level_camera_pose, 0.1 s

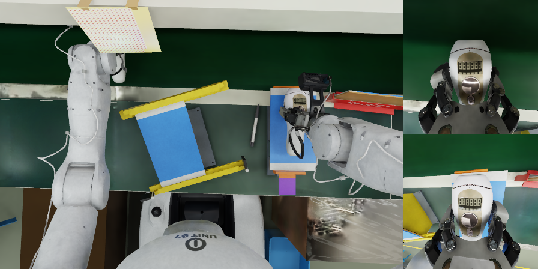R 262 825 90, -12 91 39, 99 14 -4, 79. L -285 916 323, -3 87 49, 100 0 7, 80. Camera 962, -1 100 3, 100 1 0
R565706273488591539599514496079 L429729331497587549600500507080

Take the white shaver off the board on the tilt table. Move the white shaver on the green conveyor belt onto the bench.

R566701276490591540599514493039 L426724331496587549600500507039
